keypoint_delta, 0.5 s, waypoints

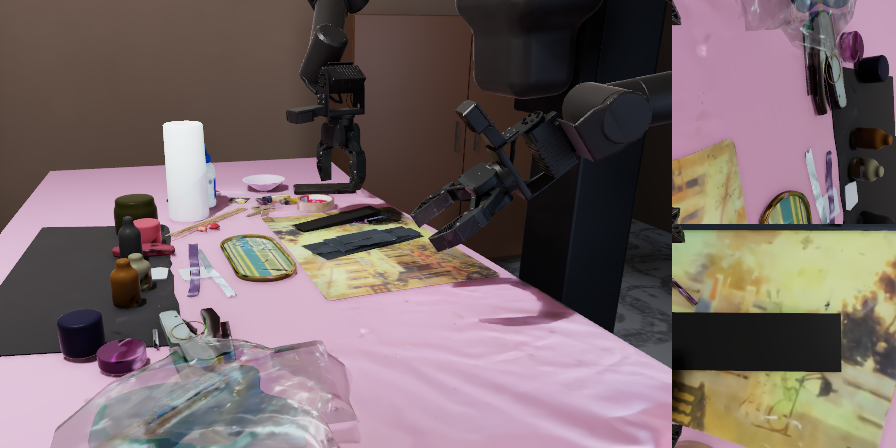R 7 333 1295, 0 100 0, -56 0 83, 108. L 120 295 860, -81 59 -8, -11 -1 99, 108. Camera 407, 0 30 95, 100 0 0

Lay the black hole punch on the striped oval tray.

R497526499486499523516499479
